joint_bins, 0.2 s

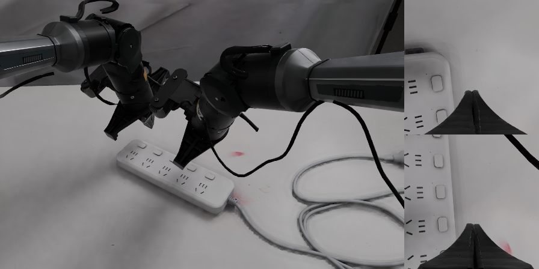R joints 24 118 -86 -15 35 -7, 406 8 101, 47 21 -85, 77 -56 29, 0. L joints -22 128 -102 6 53 -82, 478 116 85, 31 -5 -95, 79 -55 29, 0. Camera 8 -9 483, 73 2 -68, 1 -100 -3

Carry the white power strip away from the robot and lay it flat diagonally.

128 127 129 129 128 127 0 127 128 127 128 130 127 0
